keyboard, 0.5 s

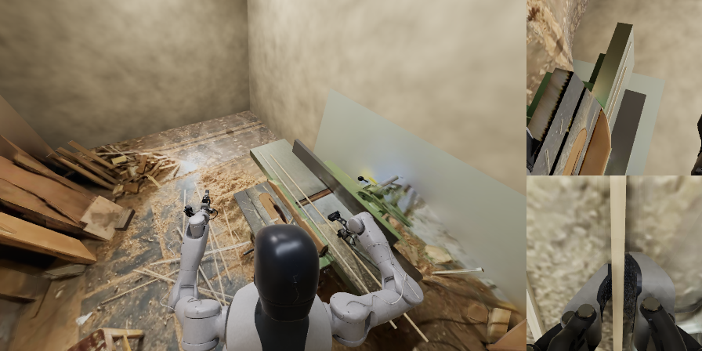R 485 1100 562, -10 98 20, 88 0 48, 9. L -305 983 732, -1 34 94, -7 -94 34, 121. Camera 1113, 2 72 69, 100 -2 0

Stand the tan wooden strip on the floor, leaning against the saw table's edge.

R> a17 r21 w8 i2 e1 l1 x9 L> d6 f2 s3 x54
